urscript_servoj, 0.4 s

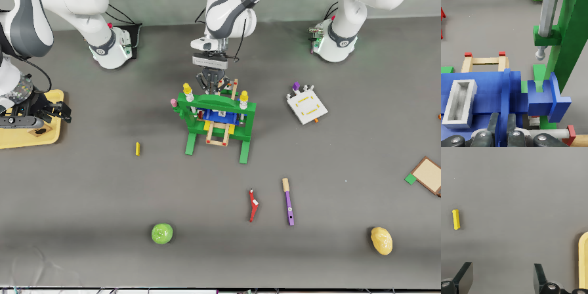R joints -9 -15 9 -131 2 117 1, 468 -514 304, 0 0 -100, -1 -100 0, 60. L joints -33 22 -38 -122 84 131 -122, 321 -32 158, 70 -13 -71, -17 -98 1, 9. Camera 827 39 1061, -32 -4 -95, 0 100 -4
servoj([-0.1584, -0.2592, 0.1647, -2.2884, 0.0303, 2.0398, 0.0198]) # right
rq_move(75) # right
servoj([-0.5828, 0.3858, -0.6567, -2.1346, 1.4657, 2.2930, -2.1296]) # left
rq_move(228) # left

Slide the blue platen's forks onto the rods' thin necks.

rq_move(74) # right
servoj([-0.5852, 0.4080, -0.6502, -2.0921, 1.4591, 2.2813, -2.0947]) # left
rq_move(254) # left
